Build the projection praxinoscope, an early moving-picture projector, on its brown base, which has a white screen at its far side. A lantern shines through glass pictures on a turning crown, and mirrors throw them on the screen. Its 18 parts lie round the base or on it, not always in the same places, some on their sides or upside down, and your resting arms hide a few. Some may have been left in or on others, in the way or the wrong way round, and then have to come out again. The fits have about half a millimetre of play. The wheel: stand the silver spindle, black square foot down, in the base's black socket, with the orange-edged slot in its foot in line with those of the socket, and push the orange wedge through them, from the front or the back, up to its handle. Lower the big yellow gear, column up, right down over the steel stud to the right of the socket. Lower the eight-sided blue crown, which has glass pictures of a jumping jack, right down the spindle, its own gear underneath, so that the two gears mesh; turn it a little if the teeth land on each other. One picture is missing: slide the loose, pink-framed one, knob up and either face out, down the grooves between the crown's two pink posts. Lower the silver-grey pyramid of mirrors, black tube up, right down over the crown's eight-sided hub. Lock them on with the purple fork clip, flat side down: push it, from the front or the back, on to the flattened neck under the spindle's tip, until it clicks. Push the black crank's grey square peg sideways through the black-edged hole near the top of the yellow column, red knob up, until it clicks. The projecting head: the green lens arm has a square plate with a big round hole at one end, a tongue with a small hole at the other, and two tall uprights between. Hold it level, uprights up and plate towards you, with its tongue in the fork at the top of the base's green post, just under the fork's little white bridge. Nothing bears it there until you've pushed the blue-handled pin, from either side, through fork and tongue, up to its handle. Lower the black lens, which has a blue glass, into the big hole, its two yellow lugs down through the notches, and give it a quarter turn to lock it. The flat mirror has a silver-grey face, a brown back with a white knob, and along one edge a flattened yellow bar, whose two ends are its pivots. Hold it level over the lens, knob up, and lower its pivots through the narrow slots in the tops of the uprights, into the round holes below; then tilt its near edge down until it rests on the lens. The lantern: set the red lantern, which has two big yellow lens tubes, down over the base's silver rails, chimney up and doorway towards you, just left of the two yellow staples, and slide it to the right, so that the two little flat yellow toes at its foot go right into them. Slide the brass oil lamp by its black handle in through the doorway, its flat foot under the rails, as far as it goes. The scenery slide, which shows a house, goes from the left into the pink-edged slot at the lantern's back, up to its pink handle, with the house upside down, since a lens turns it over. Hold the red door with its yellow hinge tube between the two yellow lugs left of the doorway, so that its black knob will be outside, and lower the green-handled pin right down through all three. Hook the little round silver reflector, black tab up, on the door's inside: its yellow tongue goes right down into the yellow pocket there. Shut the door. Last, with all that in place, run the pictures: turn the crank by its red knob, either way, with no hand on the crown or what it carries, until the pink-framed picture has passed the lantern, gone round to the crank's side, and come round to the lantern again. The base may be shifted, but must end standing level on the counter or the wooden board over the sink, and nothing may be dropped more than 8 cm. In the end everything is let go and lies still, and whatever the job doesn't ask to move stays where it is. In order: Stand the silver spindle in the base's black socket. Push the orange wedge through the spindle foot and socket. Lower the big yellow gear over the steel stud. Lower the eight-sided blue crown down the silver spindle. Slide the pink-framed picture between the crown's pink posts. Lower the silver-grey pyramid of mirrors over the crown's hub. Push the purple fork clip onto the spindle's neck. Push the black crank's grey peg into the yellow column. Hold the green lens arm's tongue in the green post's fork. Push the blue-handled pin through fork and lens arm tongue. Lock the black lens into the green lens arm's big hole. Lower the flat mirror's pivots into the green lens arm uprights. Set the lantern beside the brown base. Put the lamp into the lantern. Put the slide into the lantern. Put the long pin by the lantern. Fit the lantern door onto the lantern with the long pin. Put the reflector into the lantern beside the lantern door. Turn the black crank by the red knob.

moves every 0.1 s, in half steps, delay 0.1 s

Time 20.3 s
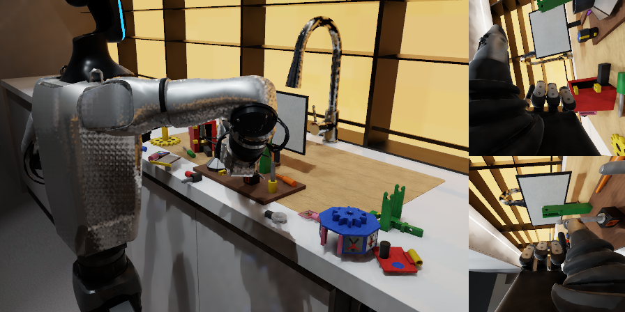C519 R504561466560534572573514433019e503523390 L461551508593475472525485596082e387565466

R500472490501528534505
R500472494501528536500
R502480496501528538500
R506482496501528538500
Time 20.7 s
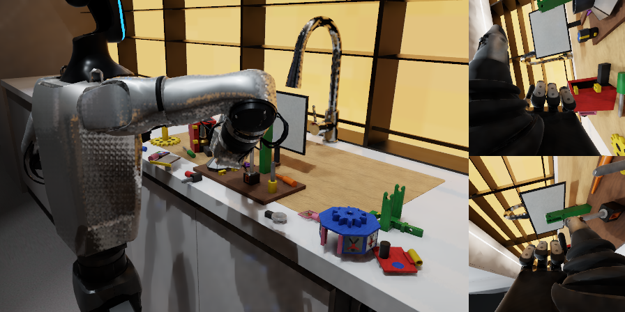C519 R505556464563547561555528421023e503520388 L461551508593475472525485596082e387565466

R510486498501528538500
R514486500501528536500
R516488501501530536500
R518490503501530536500
